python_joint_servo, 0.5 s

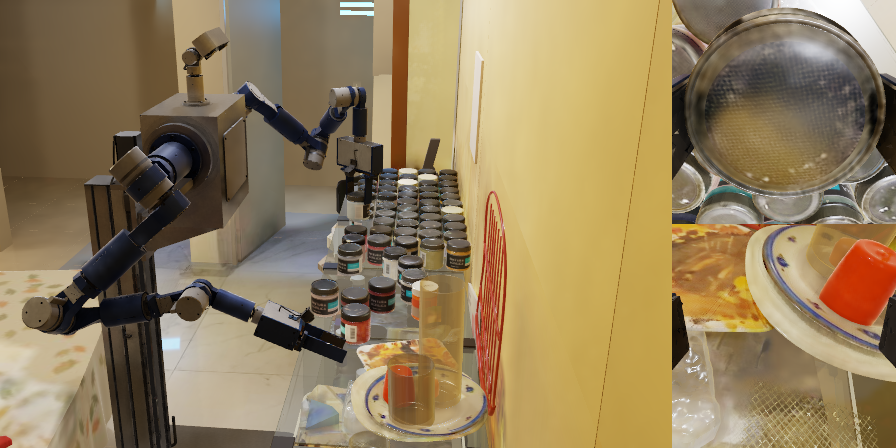R joints -138 70 120 -145 33 34 -14, 386 -396 81, 93 0 -38, 11 -96 27, 86. L joints -130 -57 125 -124 -63 126 71, 367 390 154, 0 -1 -100, -74 67 -1, 69. Camera 520 -1712 836, -10 93 -34, 99 11 0
right.servo_j([-2.412, 1.213, 2.086, -2.535, 0.578, 0.598, -0.243])
right.gripper.move(0.086)
left.servo_j([-2.270, -0.986, 2.179, -2.161, -1.100, 2.194, 1.238])
left.gripper.move(0.069)

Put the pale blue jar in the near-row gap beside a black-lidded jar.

left.servo_j([-2.250, -0.938, 2.144, -2.156, -1.110, 2.177, 1.333])
left.gripper.move(0.049)
